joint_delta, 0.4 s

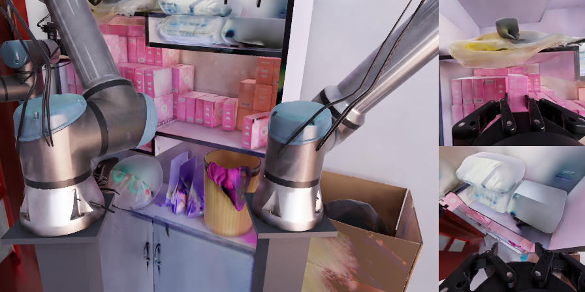R joints -43 -53 -109 -85 68 -136, 377 -163 450, 52 1 -85, -2 -100 -3, 88. L joints -47 -129 -107 58 19 -180, 682 336 289, 88 -47 1, -47 -88 -3, 39. Camera -564 -3 373, 93 -12 -35, -11 -99 5

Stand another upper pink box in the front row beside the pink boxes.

L446426637452497484461
